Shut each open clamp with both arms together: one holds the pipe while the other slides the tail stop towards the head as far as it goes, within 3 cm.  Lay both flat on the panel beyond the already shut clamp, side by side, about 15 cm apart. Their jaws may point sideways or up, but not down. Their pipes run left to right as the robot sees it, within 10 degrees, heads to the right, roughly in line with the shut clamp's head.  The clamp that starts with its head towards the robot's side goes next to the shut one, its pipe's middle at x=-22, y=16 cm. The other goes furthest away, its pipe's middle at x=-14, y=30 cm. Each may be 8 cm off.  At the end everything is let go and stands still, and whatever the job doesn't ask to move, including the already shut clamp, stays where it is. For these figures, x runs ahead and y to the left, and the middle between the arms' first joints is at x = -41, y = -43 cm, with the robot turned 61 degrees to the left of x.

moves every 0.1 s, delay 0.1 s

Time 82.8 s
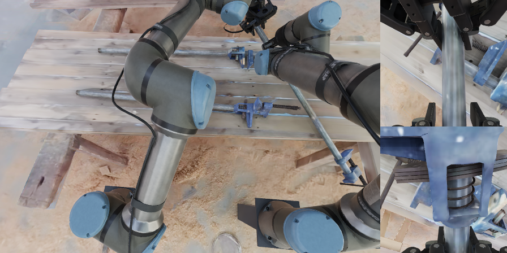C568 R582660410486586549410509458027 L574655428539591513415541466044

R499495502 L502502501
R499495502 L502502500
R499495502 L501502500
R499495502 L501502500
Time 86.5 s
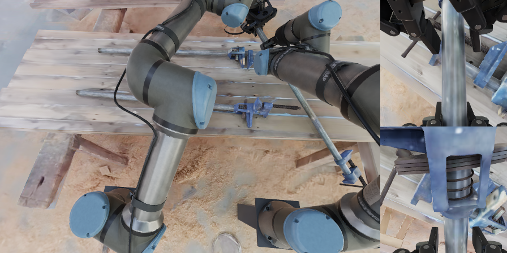C568 R581659411486585550410510458043 L574657428538591513415540466025

R505474485
R507465479
R507464479
R506470483
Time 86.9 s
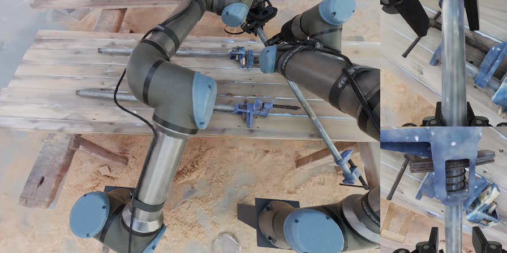C568 R583647404486585550410510458043 L574657428538591513415540466025

R504484491
R502493496
hold
hold
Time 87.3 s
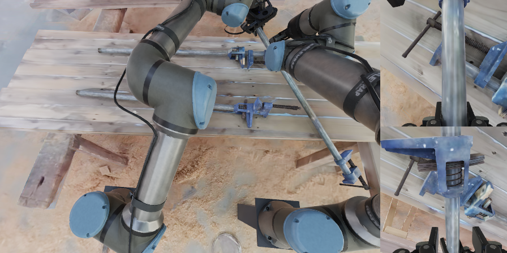C568 R584643402486585550410510458043 L574657428538591513415540466025

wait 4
R515504489498500498500
R553513458493501494500
R599525411486502490500
R578518427489502492500
R585524398486501492500
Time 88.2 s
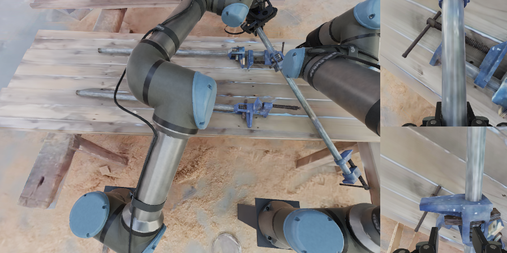C568 R609650378495592539410512458043 L574657428538591513415540466025

R588533361481500492500
R576528377483501494500
R553527374483500497500
R539531364482500499500
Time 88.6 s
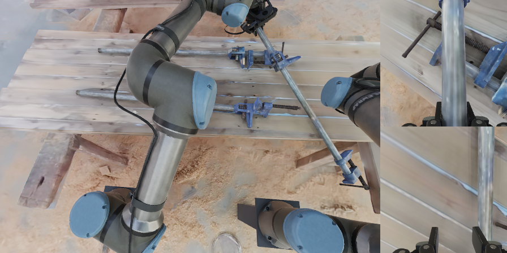C568 R633660338501598520411510456043 L574657428538591513415540466025

R533526381485500499500
R513519412489500501500
R505513441493499502500
R504510451494499502500
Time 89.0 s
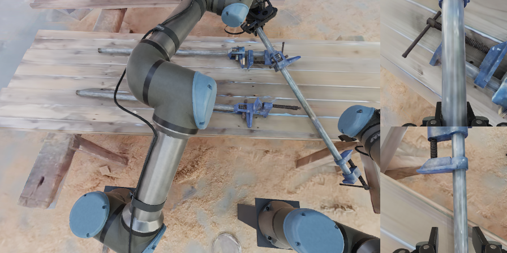C568 R641670296500600501411501455043 L574657428538591513415540466025

R501502490
hold
hold
hold
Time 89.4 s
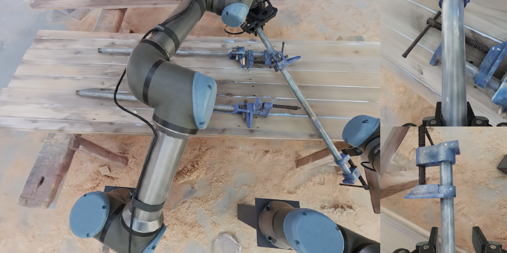C568 R641670293499600500411499454043 L574657428538591513415540466025

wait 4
R500503500
R501507500
R501511500501500500500
R501510499
R501510499
